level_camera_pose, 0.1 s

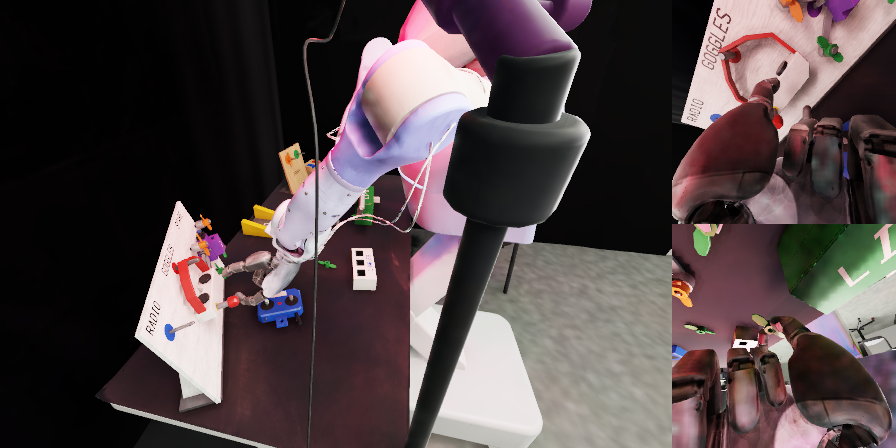R 79 512 834, 6 98 -21, 31 18 93, 13, tips -47 -78 196, -45 -99 196, -28 -75 101, -8 -76 93, 11 -84 84. L -230 477 480, -95 26 18, 26 97 -2, 55, tips -54 63 198, -52 129 197, -28 79 96, -7 80 91, 13 87 82. Camera 597, 0 55 83, 100 0 0
R520628459506598479531518593013t500500500i500500500m500500500r500500500l500500500 L443619370405526518526597498055t500500500i500500500m500500500r500500500l500500500

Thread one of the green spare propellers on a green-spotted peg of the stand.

R518626459509596474539520590006t500501500 L444619372406526522525596493058t500501500i500499500
